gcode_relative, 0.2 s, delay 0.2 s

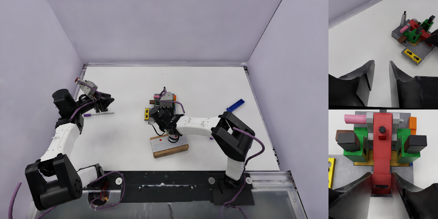R 343 0 72, 87 0 -49, 1 -100 3, 30. L 342 261 208, 69 -71 -15, -71 -70 0, 28. Camera -109 13 853, 51 -1 -86, -1 -100 1

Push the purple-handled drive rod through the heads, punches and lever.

T1 G91 G1 X0.8 Y0.1 Z2.9 A0.1 B1.8 C0.0 S0.0
T2 G91 G1 X0.0 Y0.0 Z0.0 A0.0 B0.0 C0.0 S28.4
